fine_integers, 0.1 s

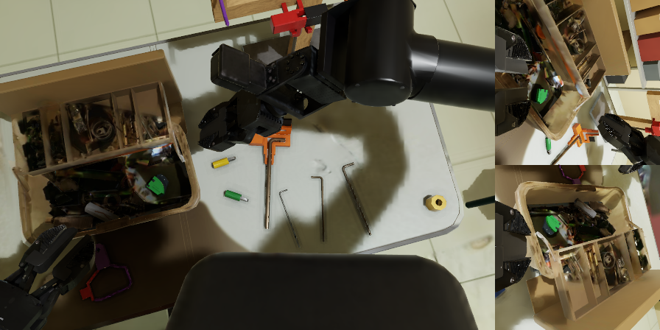R 378 50 132, 5 70 -71, 97 -20 -13, 0. L 245 295 148, 67 -53 -52, -62 -78 0, 18. Camera 156 24 780, 23 -5 -97, -23 -97 0
37808,4956,13211,-19594,-15088,-6813,0,24456,29476,14757,23465,-8186,13248,1764

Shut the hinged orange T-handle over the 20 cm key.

38878,1562,13015,-19306,-15871,-7353,0,24456,29499,14781,23458,-8184,13240,1805
